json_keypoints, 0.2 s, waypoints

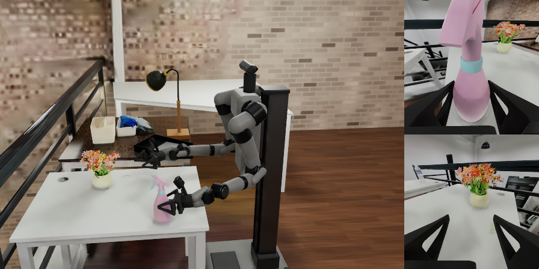R 577 -45 92, 88 48 -7, 48 -88 0, 90. L 471 354 81, 95 -26 -17, -27 -96 0, 66. Base. Camera 469 1734 887, -11 -93 -34, -99 12 0
{"right": {"points": [472.4, -102.5, 100.0, 551.2, 2.9, 91.7, 603.7, -93.2, 91.9]}, "left": {"points": [357.4, 386.1, 101.8, 459.6, 312.8, 80.9, 482.8, 395.9, 81.1]}, "base": [0.0, 0.0, 0.000]}

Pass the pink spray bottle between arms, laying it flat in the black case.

{"right": {"points": [468.8, -106.0, 101.3, 545.0, 1.5, 94.4, 599.9, -93.3, 94.8]}, "left": {"points": [357.4, 385.3, 113.7, 461.5, 318.8, 92.5, 480.9, 388.4, 92.6]}, "base": [0.0, 0.0, 0.001]}
